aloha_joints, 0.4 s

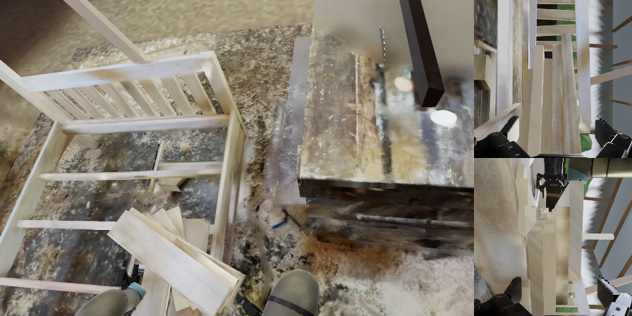R joints 148 22 67 -91 106 -95, 297 288 -455, 74 67 4, -9 4 100, 87. L joints 139 29 36 -75 147 -98, 519 775 -453, 99 -14 10, -9 3 100, 87. Camera 13 11 861, 58 13 -80, -10 -97 -23
[2.433, 0.503, 0.632, -1.306, 2.570, -1.715, 1.00, 2.583, 0.376, 1.176, -1.594, 1.855, -1.657, 1.00]

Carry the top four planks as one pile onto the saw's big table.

[2.392, 0.534, 0.550, -1.245, 2.538, -1.711, 1.00, 2.565, 0.382, 1.111, -1.536, 1.836, -1.658, 1.00]
